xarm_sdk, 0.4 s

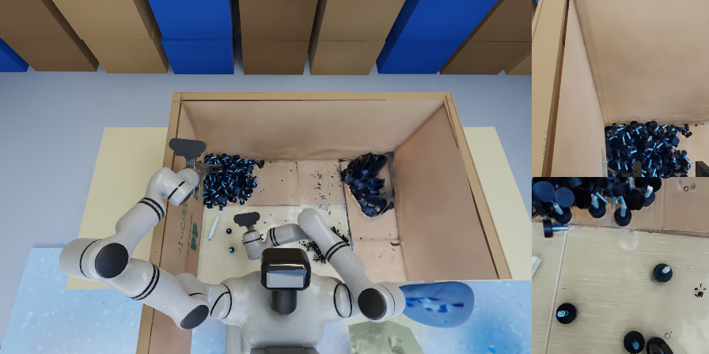R 234 89 28, 21 3 -98, 13 -99 0, 5. L 431 235 378, 56 -7 -82, -12 -99 0, 62. Camera 40 57 1237, 37 -2 -93, -1 -100 2
right.set_servo_cartesian([233.9, 88.8, 28.3, 180.0, -12.2, 7.2])
right.set_gripper_position(62)
left.set_servo_cartesian([430.6, 234.8, 378.0, 179.7, -34.7, -6.7])
left.set_gripper_position(850)

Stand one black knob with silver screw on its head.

right.set_servo_cartesian([233.8, 92.6, 28.5, 180.0, -12.2, 7.4])
right.set_gripper_position(0)
left.set_servo_cartesian([430.7, 234.8, 377.8, 179.8, -34.7, -6.7])
